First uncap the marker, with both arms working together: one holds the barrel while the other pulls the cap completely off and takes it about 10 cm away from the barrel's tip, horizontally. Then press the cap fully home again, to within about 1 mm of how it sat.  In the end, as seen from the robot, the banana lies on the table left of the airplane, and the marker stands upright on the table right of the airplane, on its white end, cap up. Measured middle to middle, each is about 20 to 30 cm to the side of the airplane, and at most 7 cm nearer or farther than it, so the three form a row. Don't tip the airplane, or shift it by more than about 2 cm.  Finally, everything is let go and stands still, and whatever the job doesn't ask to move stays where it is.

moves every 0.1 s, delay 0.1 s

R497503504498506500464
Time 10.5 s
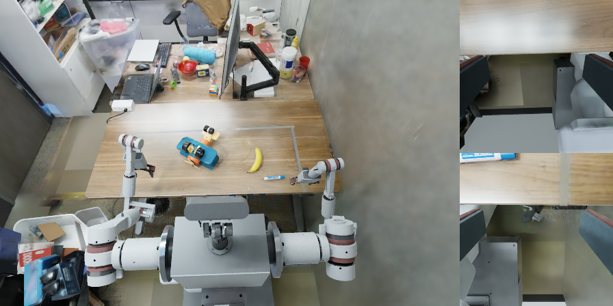C556 R582805401498597526600501503078e607800341 L381801410499600499600501501078e378789357

R495503510497512500464
R489506517495520501473
R485509522493527502492
R479512526492532504500
R477514530491537505500
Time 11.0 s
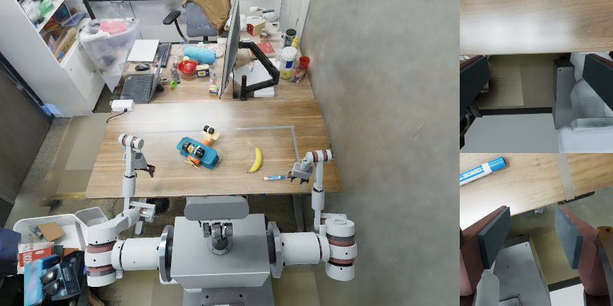C556 R577810408505599515594500467041e596799349 L381801410499600499600501501078e378789357

R476515531491538507500
R475514531492537508500
R476516529493537510500
R476518529494538511500
R480518523496533510500
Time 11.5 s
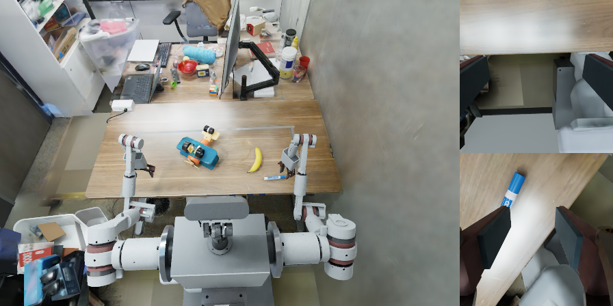C556 R565820424497600498549499413041e574795358 L381801410499600499600501501078e378789357

R483517518498528509500
R489516511499521507500
R493515505499515506500
R497511502500509504500
R498508501500503501500
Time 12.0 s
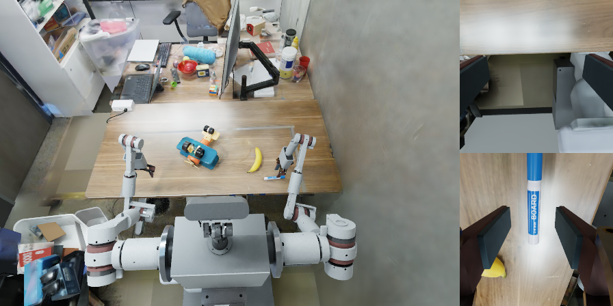C556 R559829430484599498511500401041e564793358 L381801410499600499600501501078e378789357

R500504501
hold
hold
hold
R499508501501500501491
R497517500501500501491
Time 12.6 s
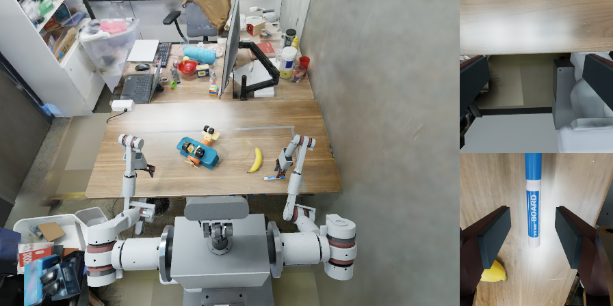C556 R558831430484599498509500400040e564794356 L381801410499600499600501501078e378789357

R497522498500500501493
R496522499
R497515499
R498509499
R499504500
